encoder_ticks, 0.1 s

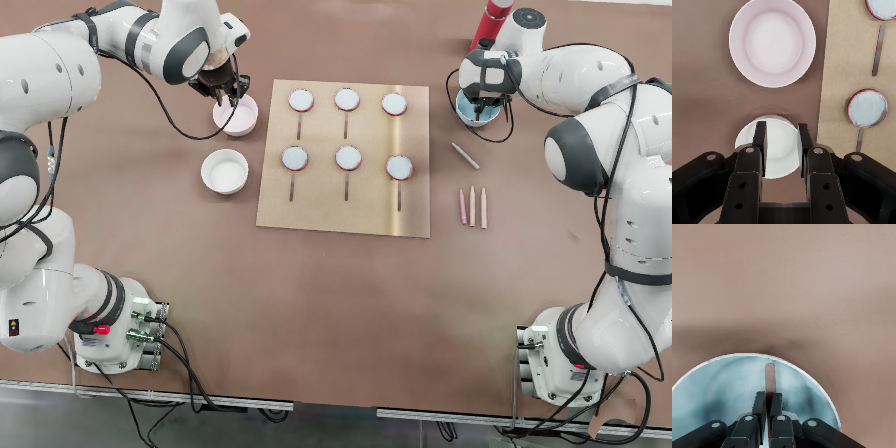R joints 33 38 -18 -108 21 143 9, 607 -352 16, 0 0 -100, -12 -99 -1, 7. L joints -82 3 54 -129 -2 131 -27, 466 291 201, 0 0 -100, 2 -100 0, 24. Camera -150 0 1206, 31 2 -95, 7 -100 1
2427,2483,1841,823,2284,3676,2151,7,1117,2081,2666,575,2021,3540,1737,24

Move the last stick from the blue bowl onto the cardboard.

2459,2393,1803,797,2241,3612,2181,0,1117,2081,2666,574,2021,3540,1738,24
